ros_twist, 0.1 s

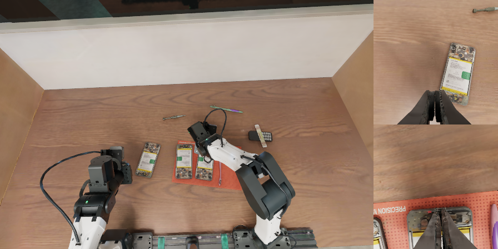R 377 -84 24, 39 -10 -91, -21 -98 2, 0. L 266 252 152, 69 1 -73, 1 -100 0, 0. Camera 35 3 873, 48 0 -88, -3 -100 -2

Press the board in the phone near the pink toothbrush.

right_twist: {linear: {x: 0.007, y: 0.004, z: 0.058}, angular: {x: 0.07, y: -0.14, z: 0.00}}
right_gripper: {position: 0.000}
left_twist: {linear: {x: 0.000, y: 0.000, z: 0.000}, angular: {x: 0.00, y: 0.00, z: 0.00}}
left_gripper: {position: 0.000}
